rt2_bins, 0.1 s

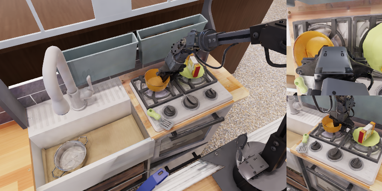R 349 15 38, 25 18 -95, -5 -98 -20, 23. Camera 2 283 491, 54 -28 -79, -46 -89 0

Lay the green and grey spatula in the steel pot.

0 128 128 128 128 128 128 147
